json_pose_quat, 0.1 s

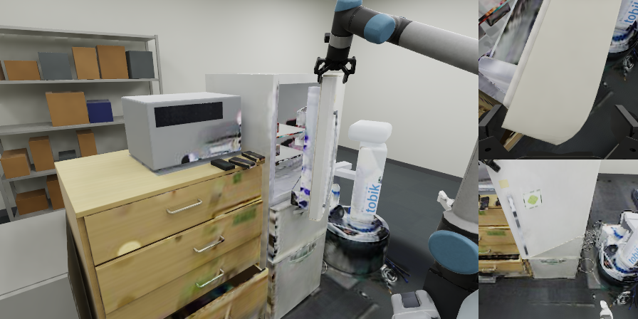R 533 56 417, 39 -36 -85, -67 -74 1, 85. Camera -168 951 455, 79 -52 -32, -55 -84 0
{"arm": {"position": [0.533, 0.056, 0.417], "rotation": [0.102, 0.897, -0.344, 0.258], "gripper": 0.085}}

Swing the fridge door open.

{"arm": {"position": [0.512, 0.030, 0.417], "rotation": [0.099, 0.894, -0.368, 0.236]}}
